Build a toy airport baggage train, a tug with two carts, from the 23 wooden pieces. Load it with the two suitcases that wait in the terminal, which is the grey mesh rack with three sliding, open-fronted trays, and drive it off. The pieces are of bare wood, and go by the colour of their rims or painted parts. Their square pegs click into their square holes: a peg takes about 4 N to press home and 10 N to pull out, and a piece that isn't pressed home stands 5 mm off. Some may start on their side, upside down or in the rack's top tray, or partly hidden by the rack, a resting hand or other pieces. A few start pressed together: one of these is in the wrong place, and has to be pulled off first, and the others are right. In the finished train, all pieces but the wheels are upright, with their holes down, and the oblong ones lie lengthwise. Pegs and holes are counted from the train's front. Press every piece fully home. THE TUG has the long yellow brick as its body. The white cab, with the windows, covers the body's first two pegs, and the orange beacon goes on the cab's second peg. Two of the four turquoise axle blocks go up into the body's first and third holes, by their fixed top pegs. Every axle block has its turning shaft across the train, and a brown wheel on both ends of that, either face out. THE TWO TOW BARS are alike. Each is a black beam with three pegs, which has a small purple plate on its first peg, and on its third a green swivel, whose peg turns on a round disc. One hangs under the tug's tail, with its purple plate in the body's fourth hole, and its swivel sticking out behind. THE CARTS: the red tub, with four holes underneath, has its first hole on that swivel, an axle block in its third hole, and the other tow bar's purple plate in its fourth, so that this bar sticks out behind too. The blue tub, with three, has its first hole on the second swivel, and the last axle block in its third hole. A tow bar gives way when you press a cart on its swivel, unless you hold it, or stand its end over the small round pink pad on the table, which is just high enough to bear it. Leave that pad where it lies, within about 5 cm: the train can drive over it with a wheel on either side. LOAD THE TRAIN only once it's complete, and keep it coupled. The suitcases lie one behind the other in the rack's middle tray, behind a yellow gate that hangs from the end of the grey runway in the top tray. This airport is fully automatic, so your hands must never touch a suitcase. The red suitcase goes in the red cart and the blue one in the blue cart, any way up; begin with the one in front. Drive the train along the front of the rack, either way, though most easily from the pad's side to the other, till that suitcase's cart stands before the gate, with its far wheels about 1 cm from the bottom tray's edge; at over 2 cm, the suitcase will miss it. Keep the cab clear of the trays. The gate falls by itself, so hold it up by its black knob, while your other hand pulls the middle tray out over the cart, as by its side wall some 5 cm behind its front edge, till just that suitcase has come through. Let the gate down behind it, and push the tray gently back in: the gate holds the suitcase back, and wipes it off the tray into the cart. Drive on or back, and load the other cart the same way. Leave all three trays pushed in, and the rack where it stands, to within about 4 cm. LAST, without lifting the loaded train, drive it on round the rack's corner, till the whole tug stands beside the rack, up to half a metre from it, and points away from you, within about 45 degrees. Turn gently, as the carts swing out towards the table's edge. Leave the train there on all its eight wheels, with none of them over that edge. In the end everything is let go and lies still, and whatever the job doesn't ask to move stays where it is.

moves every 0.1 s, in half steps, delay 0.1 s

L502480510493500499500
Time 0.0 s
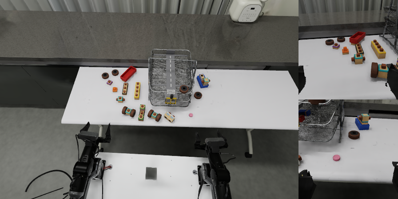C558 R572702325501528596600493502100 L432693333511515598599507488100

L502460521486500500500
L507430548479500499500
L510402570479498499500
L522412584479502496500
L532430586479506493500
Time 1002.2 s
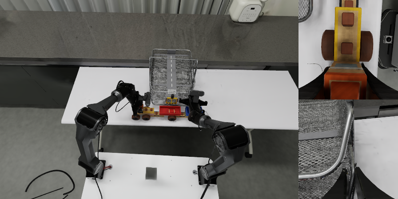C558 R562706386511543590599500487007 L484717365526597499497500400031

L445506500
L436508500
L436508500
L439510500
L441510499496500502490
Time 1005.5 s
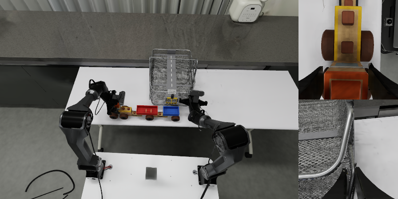C558 R562706386511543590599500487007 L449717367527596498493500400052

L493506493
L493506493
L493506493
L494494494
L497480494499500501500
L498460496503502500500
L497442494508502500500
L503430494513502498500
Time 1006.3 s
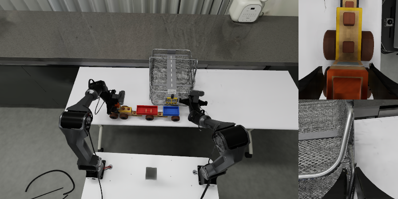C558 R562706386511543590599500487007 L449715367527596499493501400053

L506428494514502497500
L521430495515498493500
L540434496517494488500
L562442496515490484500
L581452497514488480500
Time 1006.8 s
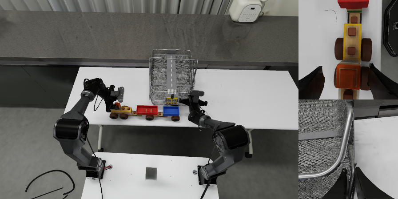C558 R562706386511543590599500487007 L453702367531595510494513401053

L582460495511486477500
L582462495511484474492
L583458494511482474492
L582458492511482474500
L582454492508482472500
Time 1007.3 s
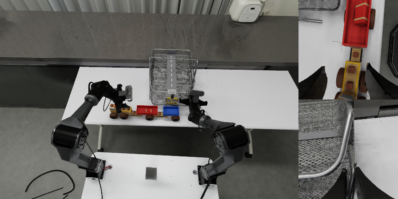C558 R562706386511543590599500487007 L469695365542589519504519402046

L583452491508482469500
L579452492506482470500
L582458504505482469500
L587462516503482467500
L584466522505482469500
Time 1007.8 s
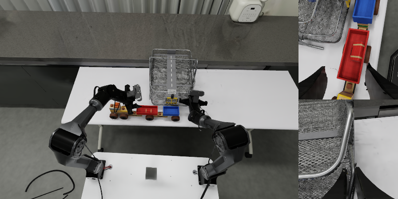C558 R562706386511543590599500487007 L484688362554580525516519403046

L588470526502482469500
L591472532499480469500
L591472532499480469500
L590470530499480469500
L581468528499480469500
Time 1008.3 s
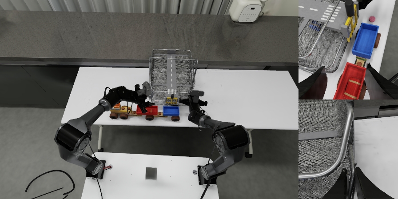C558 R562706386511543590599500487007 L502686364564571528528513405046

L573468525499482472500
L560468524501484476500
L543470522502486483500
L534470519502488483500
L532470516504488484500
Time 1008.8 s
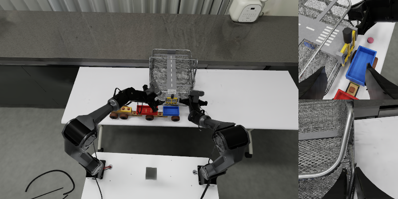C558 R562706386511543590599500487007 L513685365570564531536505407046

L530470518504488484500
L529468516505488486500
L526468516504490487500
L523468516504490487500
L523468516504490487500
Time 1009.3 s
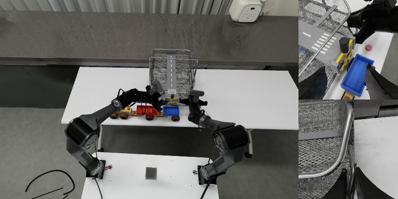C558 R562706386511543590599500487007 L519685365572561532540501408046

L520468516505490489500
L515468517507492490500
L509468517508494491500
L506468517508494491500
L506468517508494491500
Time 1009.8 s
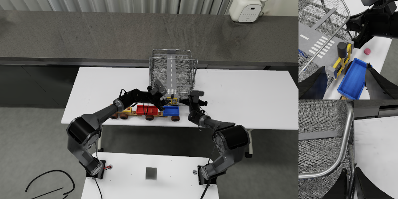C558 R562706386511543590599500487007 L520685365573560533541499409046

L505470515510494493500
L505470515508494494500
L505472515508496494500
L505472515508496494500
L503472514508496494500
L503470514508496494500
L503470514508496494500
L503470514508496494500
L503470514508496494500
L503470514508496494500
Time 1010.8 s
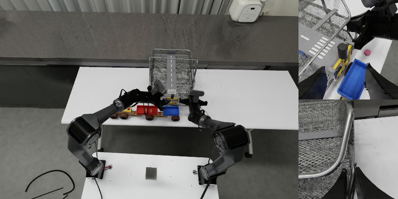C558 R562706386511543590599500487007 L521685366573560533542499409046

L503474511508496494500
L502480510507496496500
L500486506
L501488501
L501488501
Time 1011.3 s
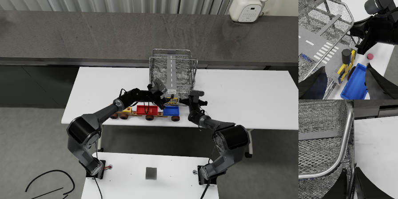C558 R562706386511543590599500487007 L521683367573558536544500410046

L500488500
L501488499
L501490499
L501488499
L500488500
L501488499
L500490500
L500488500
L500488500
L500490500
L500490500
L507490504
L516492507
L526502514
L530514515
L523516514
L520514511
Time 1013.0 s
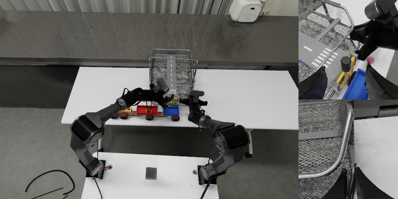C558 R562706386511543590599500487007 L525684369574557536543501410046

L520508511
L520504511
L519504509
L513500507
L511498505
